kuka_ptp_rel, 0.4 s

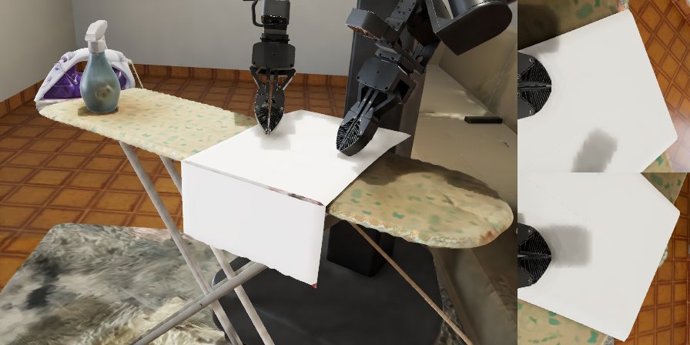R joints 21 -16 31 -119 -5 57 -7, 258 -50 24, 45 26 -86, 51 -86 1, 0. L joints -14 51 -75 -113 63 20 43, 254 107 24, 47 -24 -85, -43 -90 2, 0. Camera 1006 416 336, -76 -49 -42, -56 83 4

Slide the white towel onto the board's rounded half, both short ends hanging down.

R: PTP_REL {A1 -2.45, A2 1.98, A3 4.71, A4 2.29, A5 -2.04, A6 0.47, A7 -4.93}
L: PTP_REL {A1 2.30, A2 5.25, A3 1.62, A4 -0.67, A5 -1.43, A6 -2.56, A7 -4.44}
